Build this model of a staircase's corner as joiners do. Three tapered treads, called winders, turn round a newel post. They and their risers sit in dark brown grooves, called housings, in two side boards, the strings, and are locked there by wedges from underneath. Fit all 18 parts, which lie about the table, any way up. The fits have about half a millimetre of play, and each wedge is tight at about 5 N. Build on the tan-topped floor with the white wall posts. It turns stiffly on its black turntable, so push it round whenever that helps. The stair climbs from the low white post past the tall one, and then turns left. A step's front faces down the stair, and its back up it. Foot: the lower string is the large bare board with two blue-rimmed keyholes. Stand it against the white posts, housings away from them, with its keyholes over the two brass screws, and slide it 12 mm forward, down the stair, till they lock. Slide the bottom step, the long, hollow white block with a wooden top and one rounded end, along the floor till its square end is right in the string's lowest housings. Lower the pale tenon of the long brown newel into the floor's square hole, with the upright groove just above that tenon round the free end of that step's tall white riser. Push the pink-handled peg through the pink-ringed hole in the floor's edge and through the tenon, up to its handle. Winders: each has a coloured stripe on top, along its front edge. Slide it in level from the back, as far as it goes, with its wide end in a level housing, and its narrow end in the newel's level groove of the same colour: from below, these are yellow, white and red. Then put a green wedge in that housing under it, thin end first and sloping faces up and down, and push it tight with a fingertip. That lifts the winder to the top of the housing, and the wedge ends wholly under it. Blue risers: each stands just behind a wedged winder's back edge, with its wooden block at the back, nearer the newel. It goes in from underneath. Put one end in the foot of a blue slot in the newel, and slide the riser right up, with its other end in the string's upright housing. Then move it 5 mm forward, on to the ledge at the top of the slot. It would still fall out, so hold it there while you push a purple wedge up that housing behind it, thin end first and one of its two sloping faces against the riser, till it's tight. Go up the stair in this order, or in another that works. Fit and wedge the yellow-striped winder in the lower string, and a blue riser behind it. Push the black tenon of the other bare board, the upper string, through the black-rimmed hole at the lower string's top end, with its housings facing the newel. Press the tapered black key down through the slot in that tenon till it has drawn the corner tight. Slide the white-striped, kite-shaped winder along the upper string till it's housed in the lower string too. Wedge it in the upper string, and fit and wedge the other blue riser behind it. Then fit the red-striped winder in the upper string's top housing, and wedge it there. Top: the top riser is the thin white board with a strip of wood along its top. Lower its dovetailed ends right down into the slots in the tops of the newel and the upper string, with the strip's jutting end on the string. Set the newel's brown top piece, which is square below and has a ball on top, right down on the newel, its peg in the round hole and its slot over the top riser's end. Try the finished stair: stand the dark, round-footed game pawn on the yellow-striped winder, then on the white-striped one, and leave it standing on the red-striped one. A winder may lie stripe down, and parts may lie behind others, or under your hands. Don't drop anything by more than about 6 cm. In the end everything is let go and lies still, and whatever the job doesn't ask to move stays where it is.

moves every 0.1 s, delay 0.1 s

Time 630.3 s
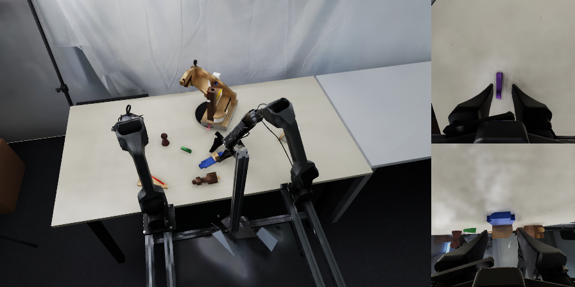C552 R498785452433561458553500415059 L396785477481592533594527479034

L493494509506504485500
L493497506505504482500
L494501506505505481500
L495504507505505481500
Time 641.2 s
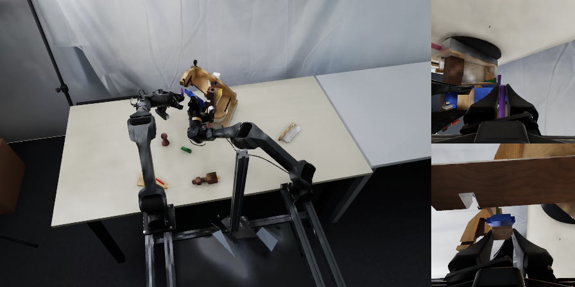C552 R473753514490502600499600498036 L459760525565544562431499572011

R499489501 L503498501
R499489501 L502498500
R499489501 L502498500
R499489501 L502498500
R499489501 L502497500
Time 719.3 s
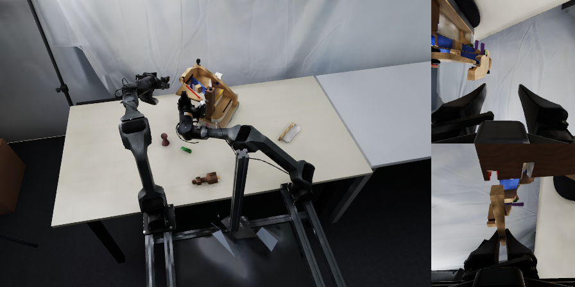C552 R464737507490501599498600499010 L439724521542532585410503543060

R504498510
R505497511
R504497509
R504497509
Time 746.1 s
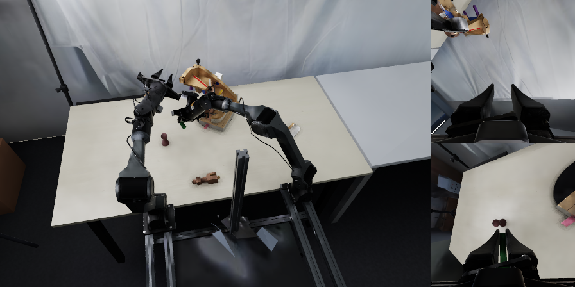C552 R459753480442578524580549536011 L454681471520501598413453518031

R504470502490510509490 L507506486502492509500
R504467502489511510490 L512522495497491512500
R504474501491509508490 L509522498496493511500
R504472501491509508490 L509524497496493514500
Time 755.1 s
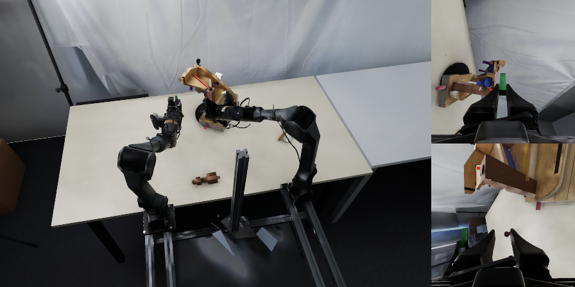C552 R485744483436552557555583486030 L459725480513507599493401508011

R482535523510505498500 L492508502503504515490
R482534521510504498500 L492509502503504515490
R482534518510503499500 L491510502504504518490
R481535515511503500500 L490510503505505521490
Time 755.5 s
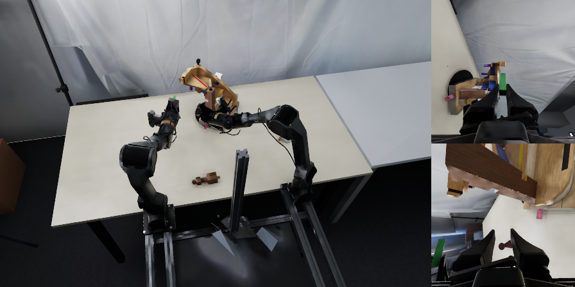C552 R480756490440547565555583491030 L456727482517506598511401504011

R487524510508501500500 L490511503505506523490
R493512505505500499500 L490511503505506523490
R497503502 L490511503505506523490
R498500501 L490510503505506523490
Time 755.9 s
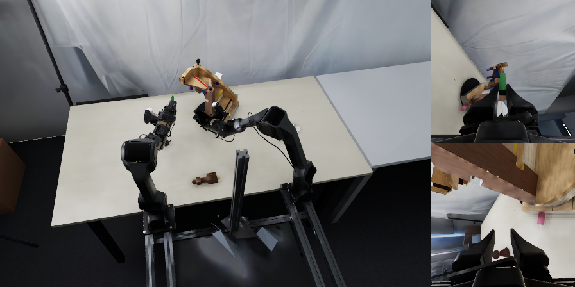C552 R477761492441543569555583495030 L453730483522505597536407497011

R499502501 L490509503506507523490
R499503501 L490507504506507523490
R499503501 L490505505507507523490
R499503501 L489505505507506523490
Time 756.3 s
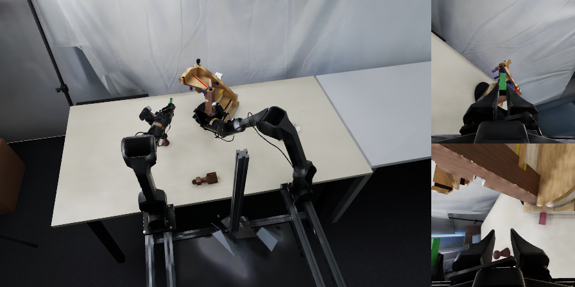C552 R477761492441543569555583495030 L450734484528507596556418490011

R499503501 L490505507507506523490
R499503501 L492505508506506523490
R499503501 L498505513506506523490
R499502500 L503506518506506522490
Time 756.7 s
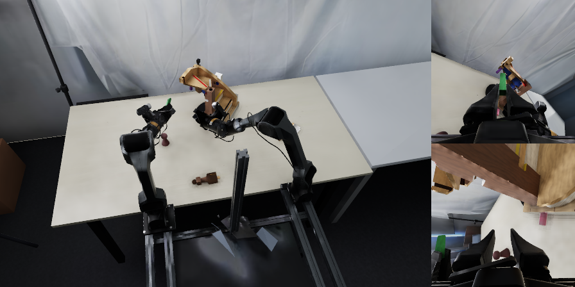C552 R477762492442543569555583495030 L447736487535510593576439478011

L506507523506506522490
L509508525506506523490
L510509525505506523490
L510510525505505523490
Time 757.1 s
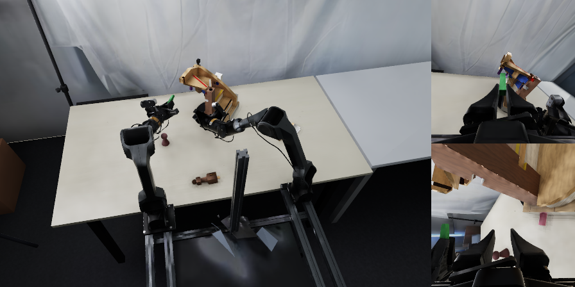C552 R477762492442543569556583496030 L450738495540512591587462467011

L510510526505505523490
L510510526504505523490
L506507517502503515490
L505506515502502512490
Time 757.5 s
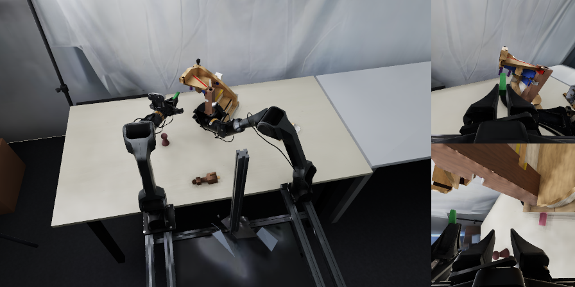C552 R477762492441543569556583496030 L454741503542517589590486459011

L505506515502501510490
L505505516502501510490
L504504512501501508490
L502502510500500504490
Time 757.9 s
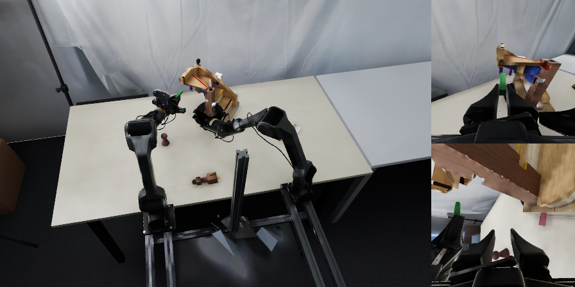C552 R476762492441543569556583496030 L456742507543519588590497457011

L502501509
L503501509499499501490
L503501509
L503501509
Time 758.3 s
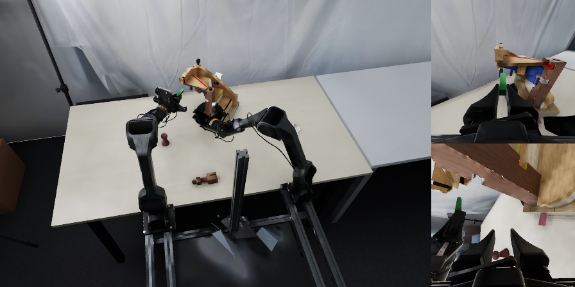C552 R476762492441543569556583496030 L457742510543520588590500456011

L501501508499499500490
L500501505
L499501503
L499501502
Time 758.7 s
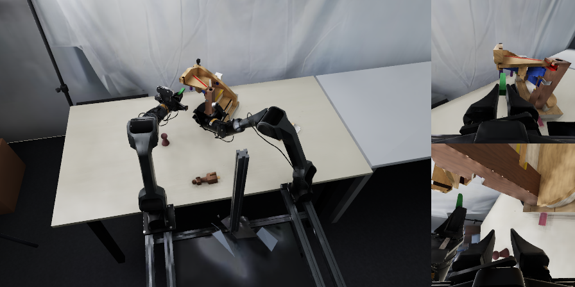C552 R476762492441543569556583496030 L458742512543520588590501456011

hold
hold
hold
hold
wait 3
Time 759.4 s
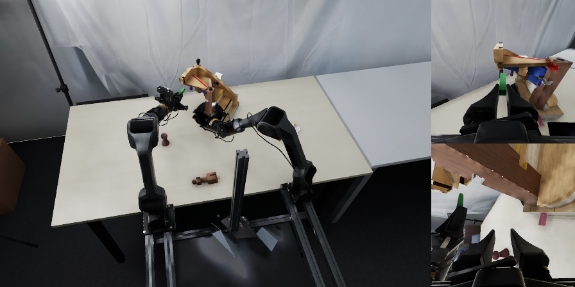C552 R476762492441543569556583496030 L458743512543521588590501456011

hold
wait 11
L501499502
L502498505
L503498507
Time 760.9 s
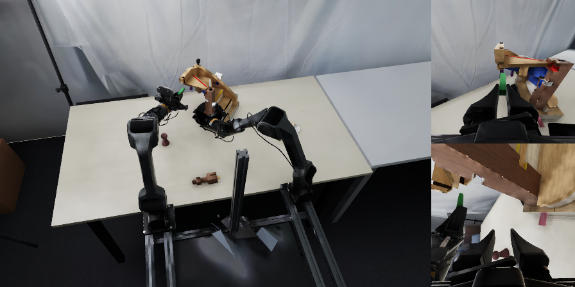C552 R476762492441543569556583496030 L458742513542521588590500457011

L503499505
L503499505
L503499506
L503499508500500499490
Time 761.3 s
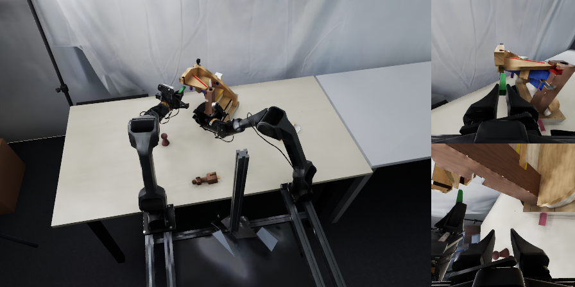C552 R476762492441543569556583496030 L459742514542521588590500457011

L502500505
L503500505
L503499506
L503498506
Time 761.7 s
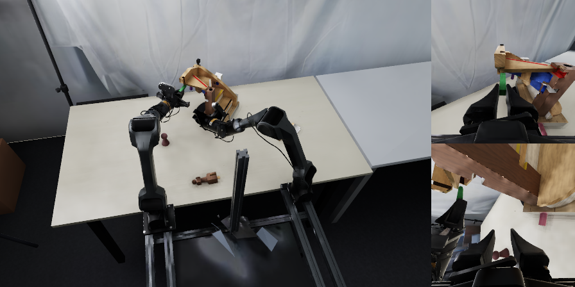C552 R476762492441543569556583496030 L460741517543520588590499457011

L503498505
L502499505
L502500503
L501500502
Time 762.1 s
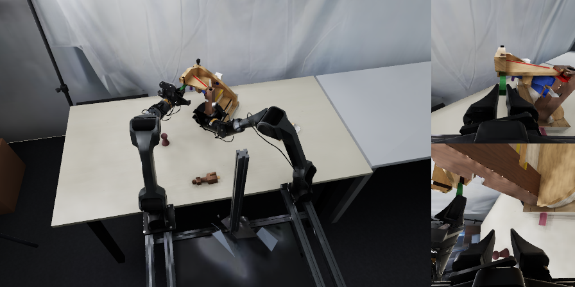C552 R476762492441543569556583496030 L460741519542520588590499457011

hold
hold
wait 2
L502499501
L503498504
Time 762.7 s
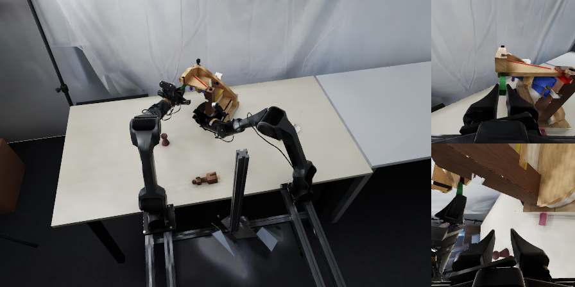C552 R476762492441543569556583496030 L460741519542520588590499457011

L504498506
L505499506
L504500506499501500490
L504500507
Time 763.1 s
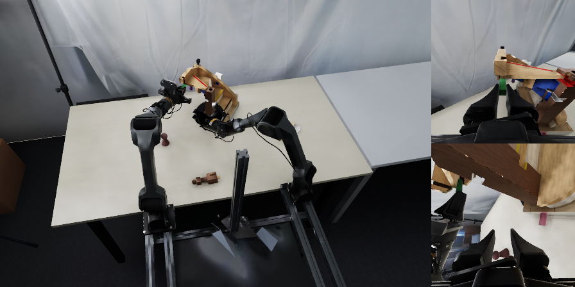C552 R476762492441543569556583496030 L461741521542520588590499457011

L503499507
L503499507
L502499505
L503498505
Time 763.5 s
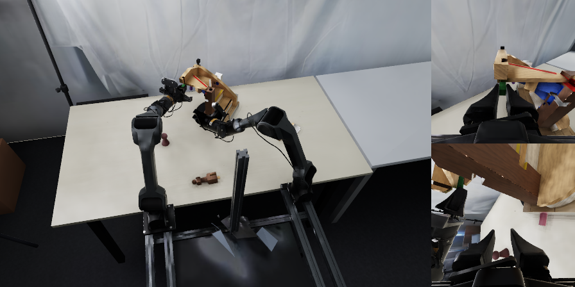C552 R476762492441543569556583496030 L462741524543521588590498457011

L503498506
L503498506
L502498505
L502498502
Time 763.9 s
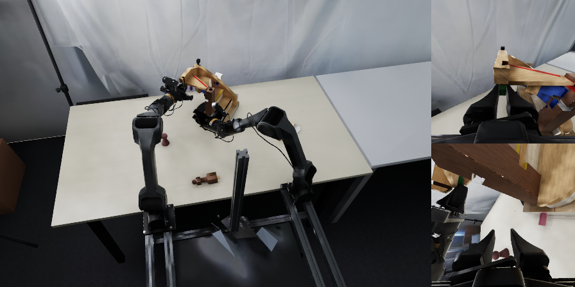C552 R476762492441543569556583496030 L463741526543521588590498457011

L502499500
hold
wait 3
L501499500500501501514
L501498501499500501509
